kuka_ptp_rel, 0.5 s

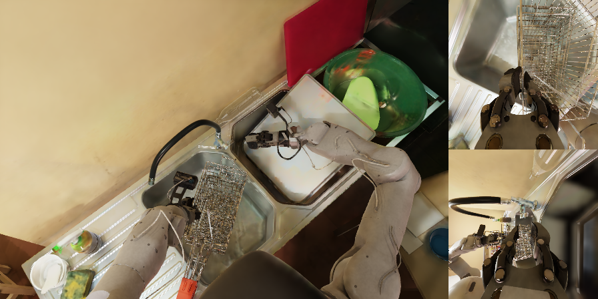R joints 13 -22 -50 -69 83 -41 36, 512 -377 229, 67 69 -26, 0 -36 -93, 24. L joints -42 -92 53 -90 -52 -5 -17, 436 -76 246, 19 -44 -88, -82 -56 10, 3. Camera 169 12 1305, 31 -25 -91, -63 -78 0

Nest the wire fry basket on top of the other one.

R: PTP_REL {A1 -0.27, A2 0.11, A3 0.43, A4 0.00, A5 -0.29, A6 0.20, A7 0.04}
R: GRIP(23.7)
L: PTP_REL {A1 2.61, A2 -0.91, A3 0.95, A4 1.23, A5 0.87, A6 0.20, A7 1.64}
L: GRIP(0.0)
